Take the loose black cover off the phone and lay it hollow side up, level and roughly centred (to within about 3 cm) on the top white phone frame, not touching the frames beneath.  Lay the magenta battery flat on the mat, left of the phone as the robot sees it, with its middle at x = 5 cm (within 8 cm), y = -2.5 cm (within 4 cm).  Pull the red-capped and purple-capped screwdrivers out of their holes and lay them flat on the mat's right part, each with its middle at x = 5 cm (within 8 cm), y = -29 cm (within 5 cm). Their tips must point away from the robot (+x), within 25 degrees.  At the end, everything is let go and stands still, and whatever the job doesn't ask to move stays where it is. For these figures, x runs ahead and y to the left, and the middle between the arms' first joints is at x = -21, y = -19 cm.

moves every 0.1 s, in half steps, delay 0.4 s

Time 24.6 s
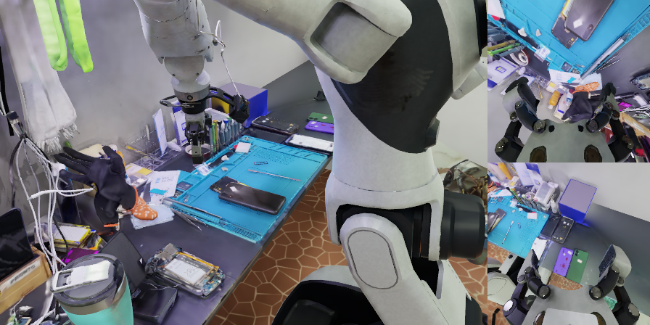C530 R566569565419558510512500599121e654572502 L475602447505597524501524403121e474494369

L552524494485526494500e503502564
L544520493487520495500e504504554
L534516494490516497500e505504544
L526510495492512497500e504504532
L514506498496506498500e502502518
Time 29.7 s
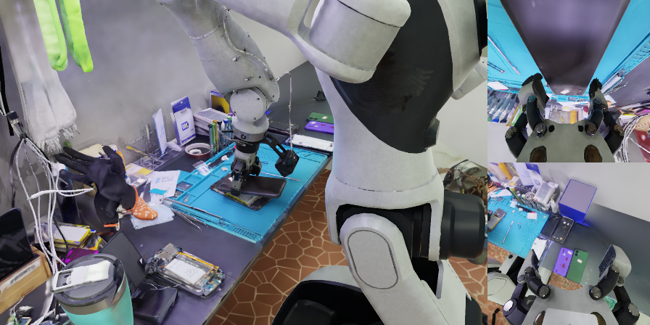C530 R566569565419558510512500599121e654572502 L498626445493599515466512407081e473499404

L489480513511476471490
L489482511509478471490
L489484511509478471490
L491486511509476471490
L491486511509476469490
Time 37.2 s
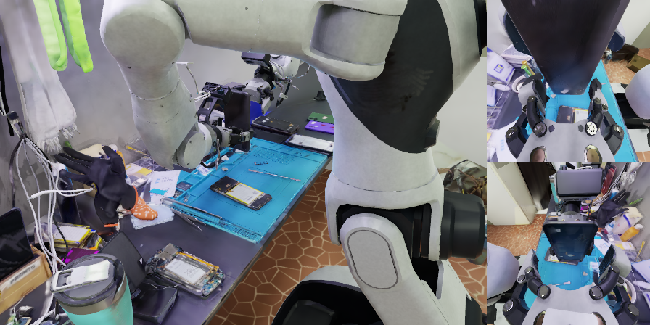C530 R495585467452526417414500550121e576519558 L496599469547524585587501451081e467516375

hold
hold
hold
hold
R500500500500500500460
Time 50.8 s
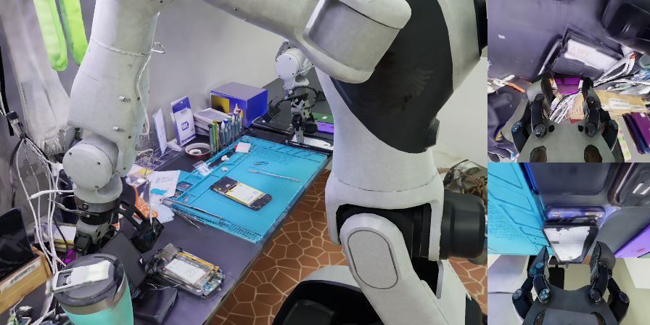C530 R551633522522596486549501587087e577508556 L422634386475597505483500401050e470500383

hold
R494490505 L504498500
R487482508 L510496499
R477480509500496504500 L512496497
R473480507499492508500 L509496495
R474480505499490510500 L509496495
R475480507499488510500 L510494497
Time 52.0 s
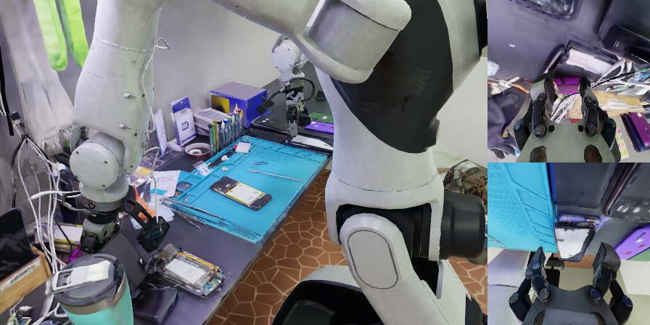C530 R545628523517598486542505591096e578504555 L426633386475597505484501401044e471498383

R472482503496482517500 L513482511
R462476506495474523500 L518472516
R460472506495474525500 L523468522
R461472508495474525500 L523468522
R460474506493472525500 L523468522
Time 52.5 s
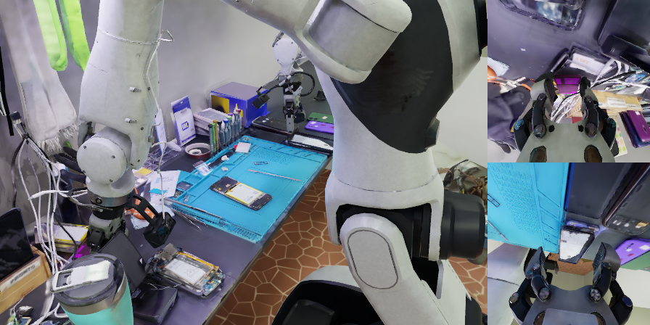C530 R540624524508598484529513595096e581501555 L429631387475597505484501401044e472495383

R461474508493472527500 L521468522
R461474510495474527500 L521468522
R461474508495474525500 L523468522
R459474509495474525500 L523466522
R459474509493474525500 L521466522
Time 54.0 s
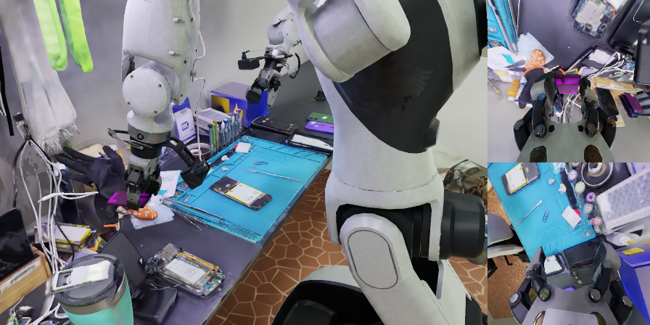C530 R510605527465582454440519578096e594504558 L446608402475597505484501401044e487472386

R460478506494478521500 L520470518
R465480508496482517500 L518474516
R472484505498486514500 L513480511
R480490504497490510500 L509486507
R490496501498496504500e481492494 L504492504
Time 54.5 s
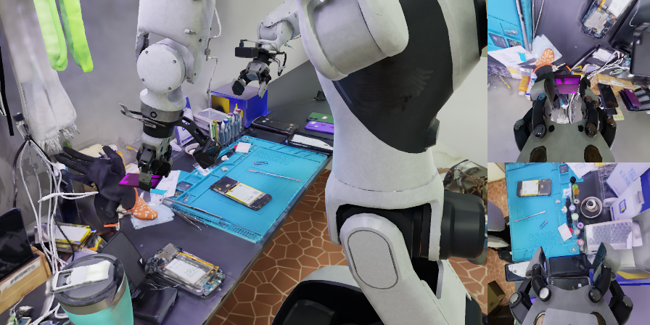C530 R501598528462570440420507560096e590510559 L451600407475597505484501401044e493466386

R494500501e487486495 L502496502
hold
hold
hold
hold
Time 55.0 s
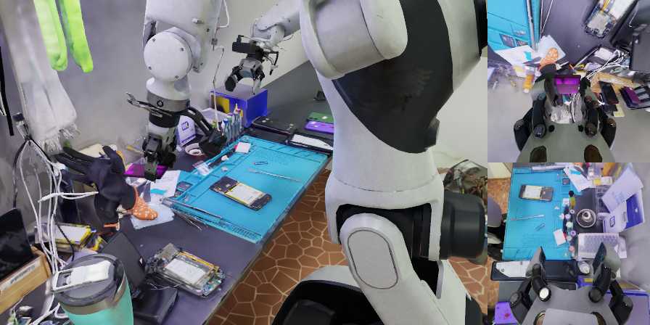C530 R495595529462565434413500550096e586513559 L454596410475597505484501401044e497463386

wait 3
R500508500500500500460
R498518500500500500460
R498526500500500500460
R498526500500500500469
R500524500500500500481e477496493
R498520500500500500492e475490491
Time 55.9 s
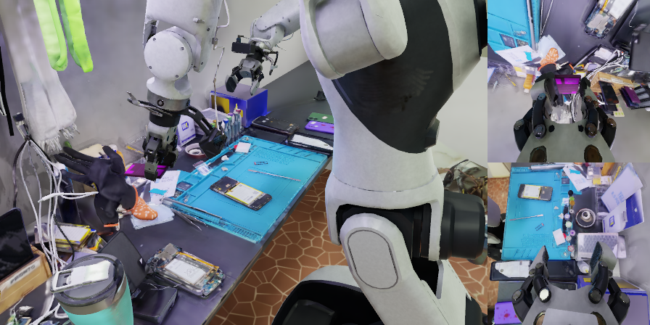C530 R495596529462565434414500550075e585512559 L454596410475597505483501401044e497463386

R502520504
R500516504
R500518502
R500516500
R500514500e481496492
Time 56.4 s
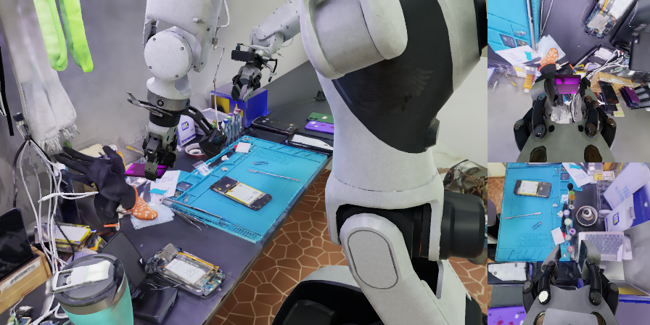C530 R494601529461564434414500550035e580513558 L454596410475597505483501401044e497463386

R500512500e479492492
R500510502
R500508502
R500508502
R500510502
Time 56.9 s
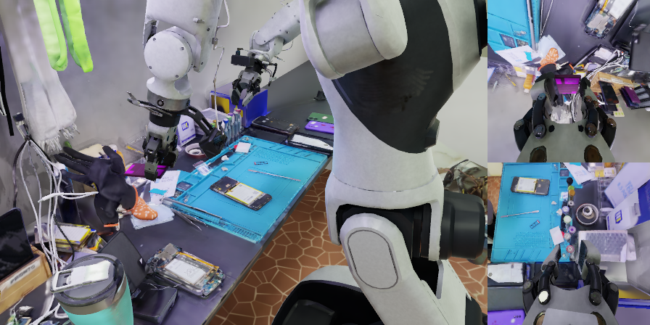C530 R494605529461564434414500550035e578513557 L454596410475597505483501401044e497463386

R500510500e483496492
R500510500e481494492
R502510502
R500508502
R500506500
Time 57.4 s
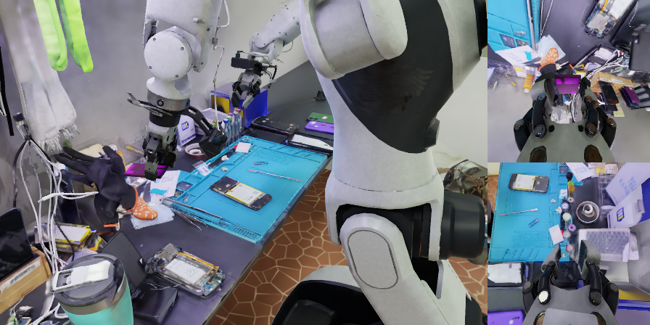C530 R494607529461564434414500551035e576513557 L454596410475597505483501401044e497463386

R500508502
R500508502e485498494
R500510500e483496492
R500506502
hold
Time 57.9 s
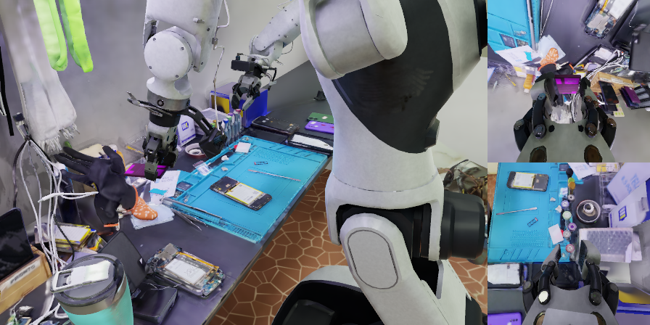C530 R494609529461565434414500550035e574513556 L454596410475597505483501401044e497463386

hold
hold
hold
R500502500500500500465
R502502500500500500465
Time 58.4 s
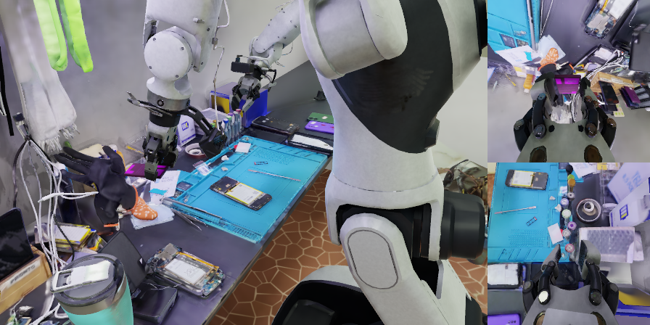C530 R494610529462565434414500550035e572512555 L454596410475597505483501401044e497463386

R502500500500500500479
R500500500500500500484
R500500500500500500484
R500500500500500500484
R500492500
R500484500
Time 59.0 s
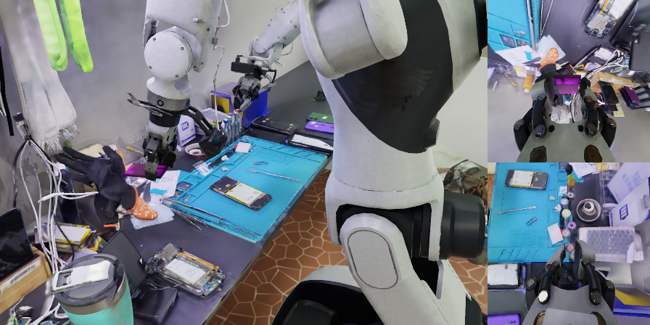C530 R494610529461565434414500550017e572512555 L454596410475597505483501401044e497463386

R502472500
R504464498
R513464492
R521468488e513462494
R519476488e507468493
R513484492
R506492497
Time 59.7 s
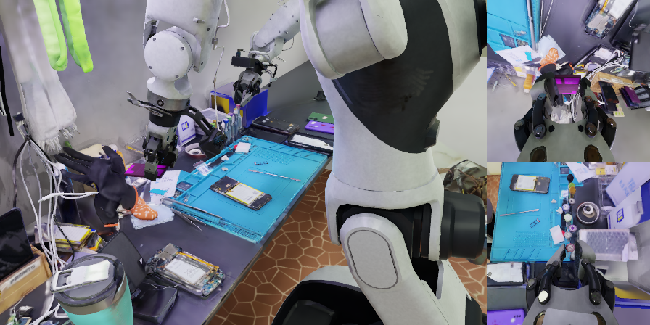C530 R495605529462565434414500550017e574509555 L454596410475597505483501401044e497463386

R502496500
hold
hold
hold
R504500496504494502490 L502504502
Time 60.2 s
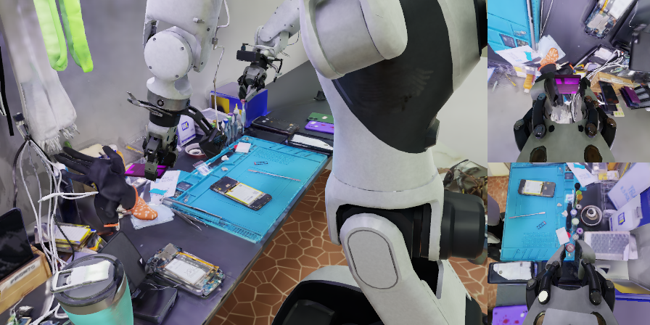C530 R498601527462565434414500550017e577503554 L454596410475597505483501401044e497463386

R507502493508488503490 L507508505
R513504487515482504490 L511512509500502498490
R516504480521478506490 L515514510500504496490
R520504478521476508490 L515516512500506498490
R520504480521474508490 L513516513
R520506482521474506490e490472483 L515518512500504498490
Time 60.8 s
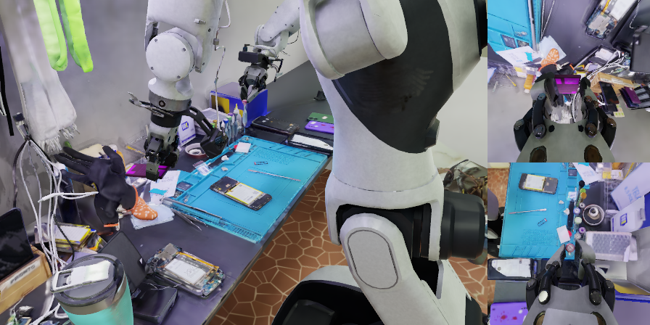C530 R500601526464567435411497545017e577502554 L455597410475597505483501401044e497464387

R518504480521476506490e490472483 L515516510498504496490
R522506481523476505490 L515516510498504496490
R522506481521474506490 L513516513500504498490
R520506482521474506490 L513516513500504498490
R518508482521476506490 L513516513500504498490
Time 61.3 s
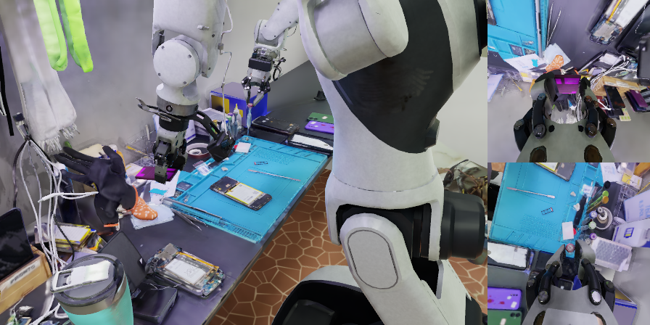C530 R505603521473577442404484523017e576497551 L458600413477597505480501402044e494465389

R520506480521476506490 L513516513500504498490
R520506480521476506490 L513516513500504498490
R520506480521474508490 L513516513498504498490
R518508480521474508490 L513516511498504498490
R520508480521476506490 L513516513500506498490
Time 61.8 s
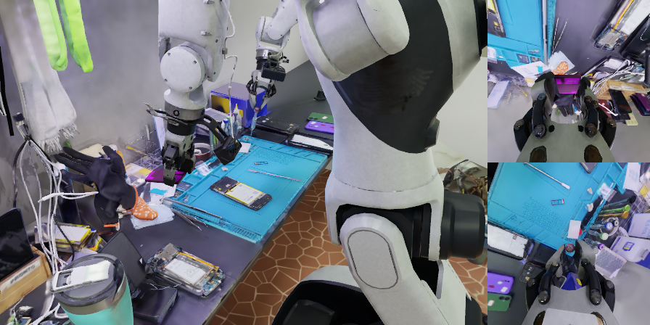C530 R510605517480586454403477497017e575491548 L462604416479598506476501403044e492468392

R520508480521476506490 L513516513
R518510480519476506490 L512516513500504498490
R518510480519476506490 L513516513
R520510482521476506490 L513516513500504498490
R520510482521476504490 L513516513500506498490
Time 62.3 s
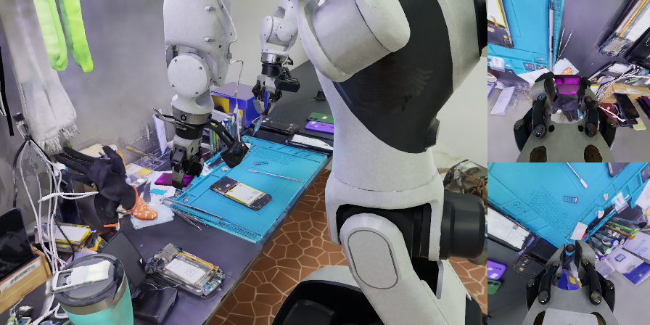C530 R515608513484593468408474472017e573486543 L466608419481598505473500404044e490470395

R518512480519476504490 L512516513
R516512480519476506490 L512514515500504498490
R520514482519478506490 L513516513500504496490
R520514480519478504490 L513516513500504498490
R520516480519476504490 L513516513498504498490
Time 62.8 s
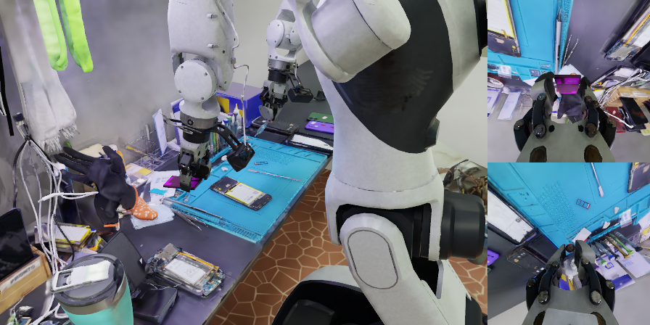C530 R520611509484597481416476451017e570483539 L469611422484598505470500405044e488473398

R520516480519476504490 L513516513498504498490
R522516479519478504490 L512516515500504498490
R520516480517476504490 L513516513500504498490
R520516480517476504490 L512516513500504498490
R520516482517480504490 L513516513500504498490
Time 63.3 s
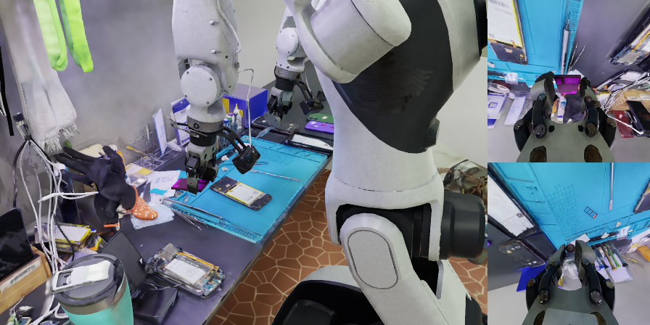C530 R524614505481598496431484430017e562482532 L473615425486599505466500406044e486476402

R522518479514482502490 L512516513500504498490
R522518481512482503490 L513516513500504498490
R524518483510484501490 L514516515500504498490
R524520483510488501490 L514516515500504498490
R522520483508490501490 L512516513500504498490
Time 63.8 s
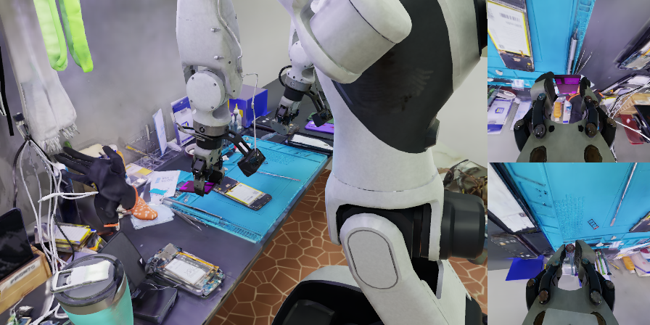C530 R528618502475597508446493416017e554484525 L477619428488599505463500407044e484479406

R524520483504492500490 L512516513500504498490
R523520487 L512516513
R521520488 L511516511500504500490
R515512492 L507512507
R513512494 L505512506
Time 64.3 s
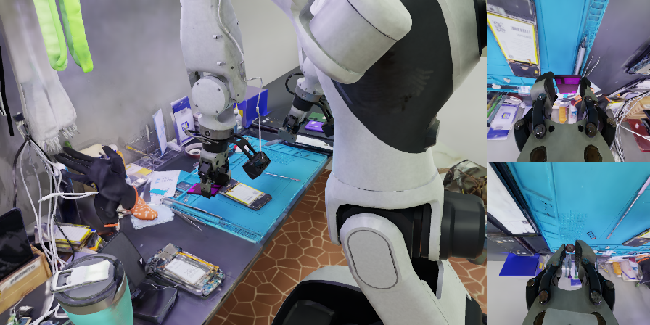C530 R533622498471595514455500411017e546489520 L481622432491599505459501409044e483483409

R511516495 L505514506
R513518494 L507514505500502498490
R511516495 L507512505
R508516495 L505512506
R508516495 L504512504
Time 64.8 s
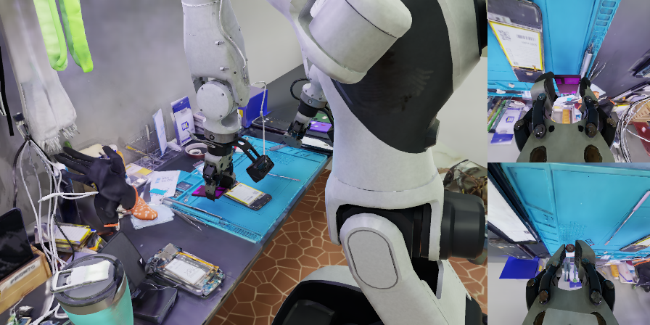C530 R536626497471595514456500410017e542494519 L483626433491599505457501410044e482486412

R506514497 L502512504
R506512497 L502510504
R504512498 L502510504
R504512498 L502510504
R504510498 L502508504
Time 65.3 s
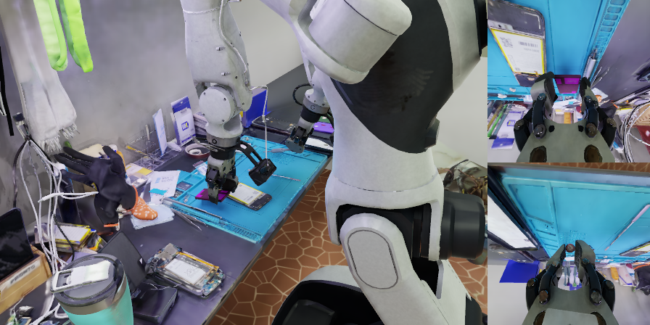C530 R538629496471595514456500410017e539499518 L484628434492600505456501410044e482489414

R502510498 L500508504
R502510498 L500508502
R502506498 L500506502
R502506498 L500506502
R502508498 L500506502
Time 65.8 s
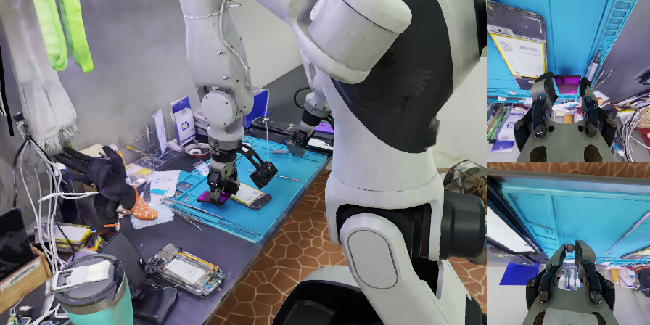C530 R539632495472595514456500410017e538502518 L485630435492600504456501410044e481491415

R504510498 L500508502
R504510498 L500508502
R504508498 L500508502
R502508498 L500508502
R502510498 L500508502
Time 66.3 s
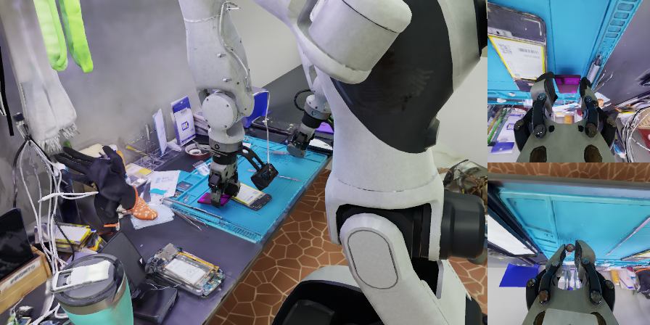C530 R539634495472595514456500410017e537504518 L486632435492600504456501410044e481492416

R502508498 L500504502
R502504498
Re503504508
Re503504508
hold
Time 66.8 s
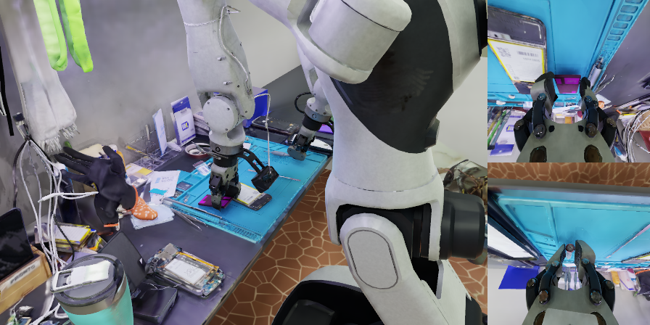C530 R539635495472595514456500410017e536506518 L486633435492600504456501410044e480493416

hold
hold
R500500498500500500519 L498502502500502500514
R500500498500500500519 L500500502500502500512
R492490505500500500515 L500494500500500500509
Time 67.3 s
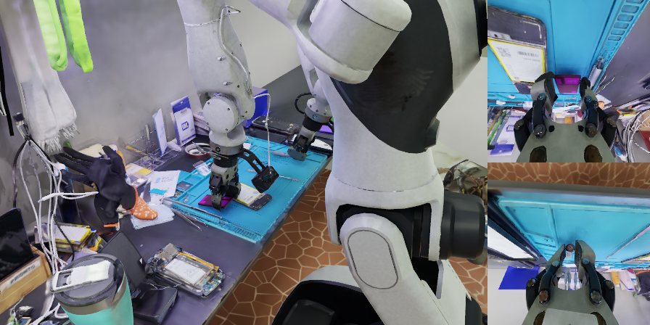C530 R540636495472595514456500410016e536507518 L486633435492600505456501410044e480494416

R485480510 L502490498
R487482508 L500492500
R487484508498504500500 L500490498
R485482508494508499500 L500488498
R477478513494510499500 L500486498
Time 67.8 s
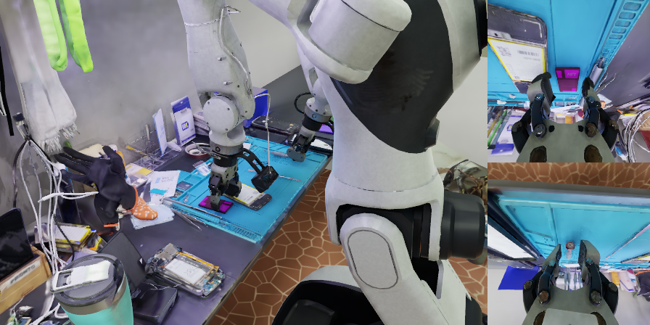C530 R539635495472595514456500410033e537505519 L486633435492600505456501410055e480493416

R475478513494510499500 L500488498
R477482511496508500500 L500490500
R472480515490516499500 L498482498498498498500
R466474518481526496500 L495474494498496498500
R456470523479530496500 L491470493500494498500
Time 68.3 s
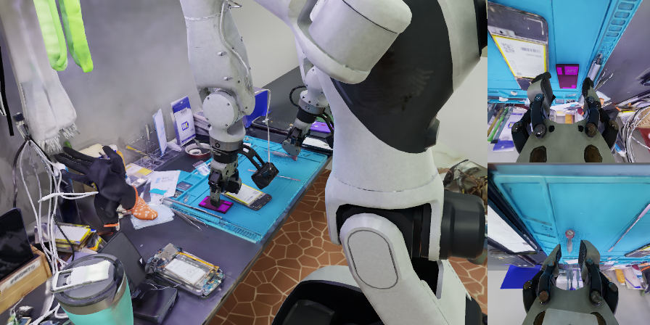C530 R536631497475596511451497413033e542498522 L486631435492600505456501410055e481491415

R456470523479530496500 L491470491500492496500
R458472523479532496500 L487468487500488498500
R460472523479532496500 L484468486500488498500
R462474522479530494500 L484470486500488496500
R462474522479530494500 L484470486498488496500
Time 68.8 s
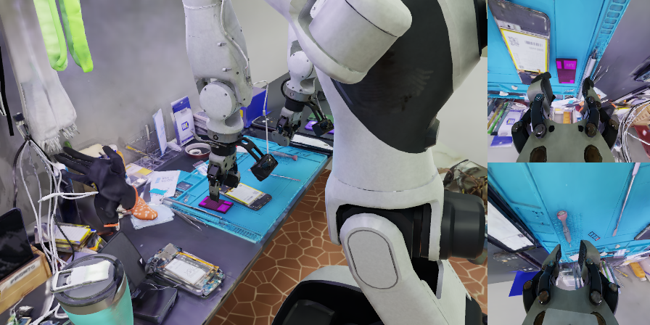C530 R529625500480598501436488424033e551491530 L485625434494600504459501409055e482486412

R460474523479530496500 L484470486498488496500
R462474520479530496500 L484470486500488498500
R464476520479530494500 L484470486500488498500
R464476520479530494500 L486470485498488496500
R464476520479530494500 L484470486500488496500
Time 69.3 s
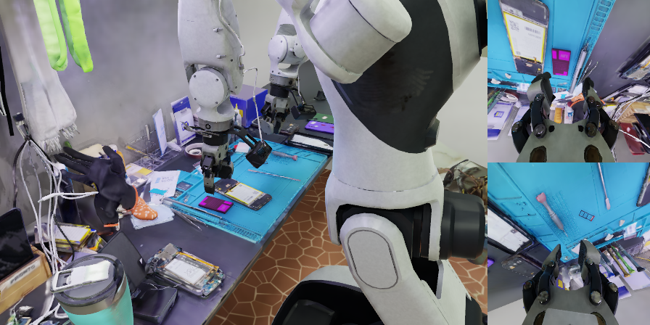C530 R520619504485598486417480448033e561488537 L482618431497600503469502405055e484479405

R464476518479530494500 L483468488500486498500
R464476518479530494500 L482468486500486498500
R466476518479530494500 L485470488500488496500
R464476518479530494500 L482470486498488496500
R464476516477530495500 L481470488500488498500
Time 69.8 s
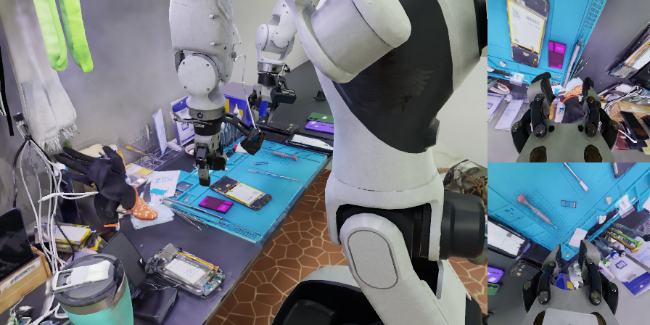C530 R511612508485595471405478476033e567490542 L479610428500600502480502402055e487474399

R464476518477530495500 L483468488500488498500
R464476518479530494500 L484468486500486496500
R464476518479530494500 L483470488500486498500
R464474518479528494500 L483470488500488498500
R462474520479528494500 L485470488500488496500
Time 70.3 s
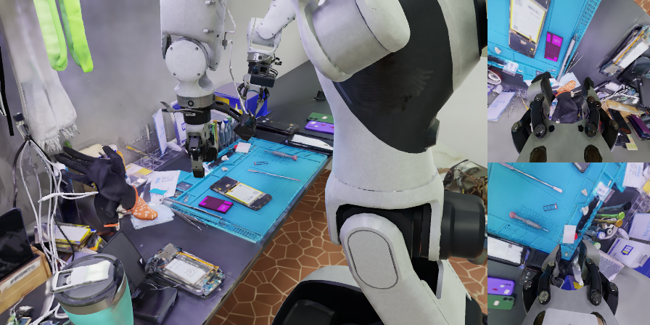C530 R503606512481588457402482507033e569493546 L476603425504600501491502400055e490469393

R460474519477530495500 L482468486500488496500
R466478518481526496500 L483472488500488498500
R470480517485522496500 L485476490500490500500
R479486512490516497500 L491484493500494498500
R485492510494510499500 L493488495498496498500
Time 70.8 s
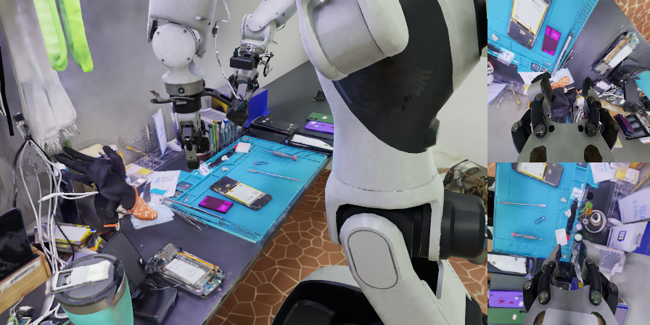C530 R494600516474581448406491533033e570496548 L473596422507600501501501400055e493466388

R494498505496504498500e491496493 L493494495
Re491494493 L496496496e499502488
Le497502488
hold
hold
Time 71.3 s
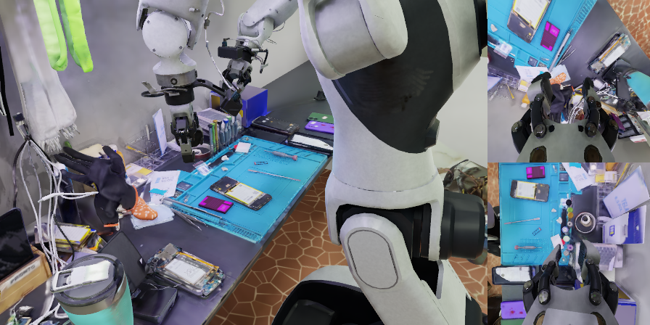C530 R487595519467575442413499550033e569497548 L471591420509600501508500400055e496464385

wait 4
R500508500
R500518500
R500526498
R500526498
R500522498
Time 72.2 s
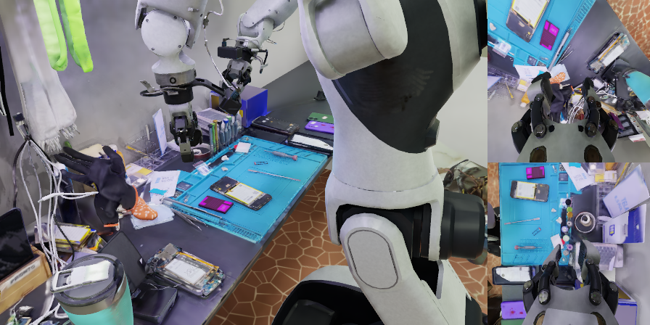C530 R487595520467574442413500550033e568497547 L471591420509600501508500400055e495464384

R500520500
R500518500
R500518498
R500516498e487504493
R500514498e487502493
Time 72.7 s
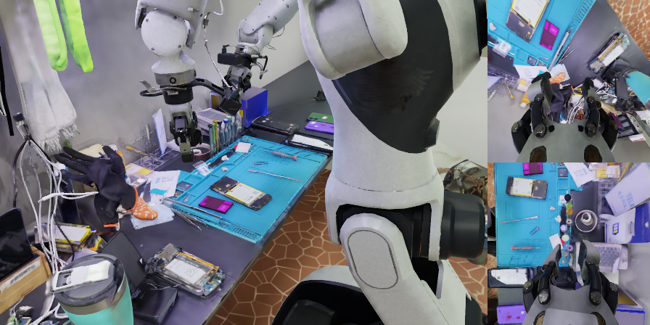C530 R487600520467574442413500550033e566500548 L470591420509600501508500400055e495464384

R500516502
R500514502
R502512500
R502510500
R500510500
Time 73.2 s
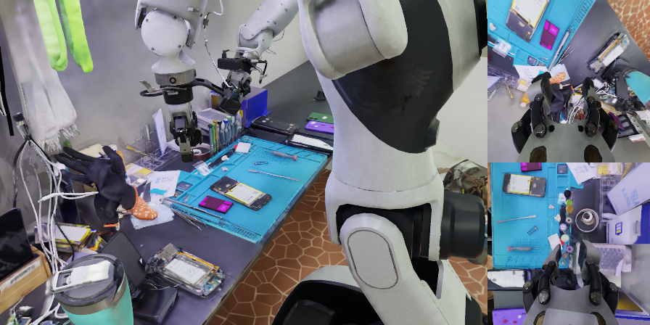C530 R487604519467574442413500550033e564501547 L470591420509600501508500400055e495464384

R500510500
R500510500
R500510500
R500510500
R500510498
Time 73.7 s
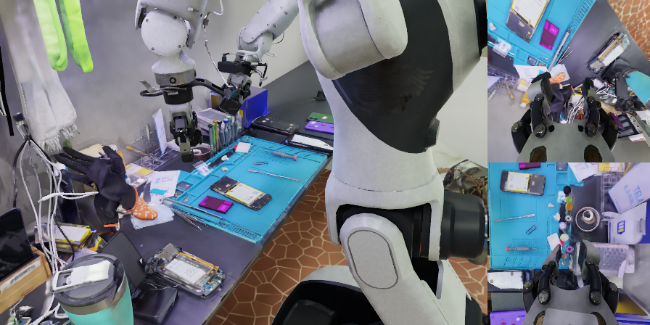C530 R487606520467574442413500550033e563503547 L470591420509600501508500400055e495464384

R500510498
R500510498
R500510498e489500493
R500508498e491498493
R502504502
